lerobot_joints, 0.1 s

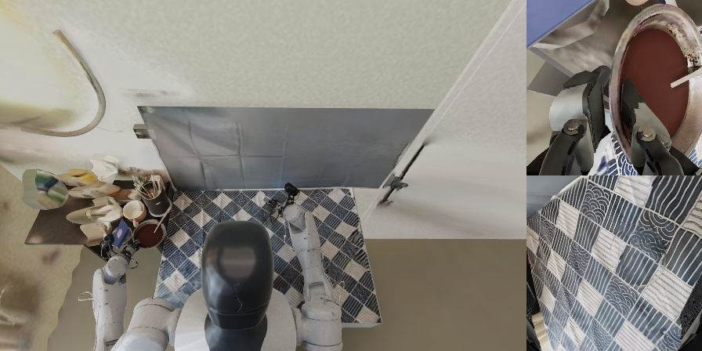R joints -57 -76 76 -92 -40 37 61, 567 -138 184, 62 38 -68, -21 -76 -62, 120. L joints 103 -57 -115 -94 12 8 -37, 408 514 109, 79 -2 -61, 44 -67 59, 8. Camera -105 -49 1424, 56 -3 -82, -1 -100 3
{"right_j1.pos": -57.0, "right_j2.pos": -75.9, "right_j3.pos": 76.3, "right_j4.pos": -92.2, "right_j5.pos": -39.7, "right_j6.pos": 37.1, "right_j7.pos": 61.3, "right_grip.pos": 100, "left_j1.pos": 103.4, "left_j2.pos": -57.4, "left_j3.pos": -114.8, "left_j4.pos": -93.7, "left_j5.pos": 12.3, "left_j6.pos": 8.2, "left_j7.pos": -37.3, "left_grip.pos": 6}

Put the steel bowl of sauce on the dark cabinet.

{"right_j1.pos": -57.0, "right_j2.pos": -75.9, "right_j3.pos": 76.3, "right_j4.pos": -92.2, "right_j5.pos": -39.7, "right_j6.pos": 37.1, "right_j7.pos": 61.3, "right_grip.pos": 100, "left_j1.pos": 103.3, "left_j2.pos": -57.8, "left_j3.pos": -114.6, "left_j4.pos": -93.4, "left_j5.pos": 12.3, "left_j6.pos": 8.3, "left_j7.pos": -37.1, "left_grip.pos": 26}
